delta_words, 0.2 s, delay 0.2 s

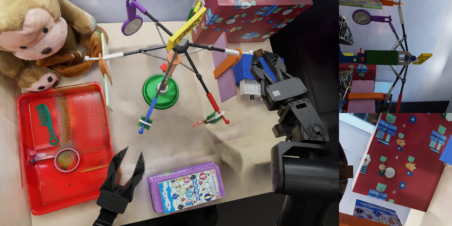R 336 448 260, -14 35 93, -90 35 -27, 17. L -8 543 -12, 34 -31 89, 93 -2 -37, 36. Camera 731, 17 97 18, 99 -17 0

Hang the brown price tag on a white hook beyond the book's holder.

R right 1 up 3 away 1 tipaway 0 close 17 L right 0 tipaway 0 open 1
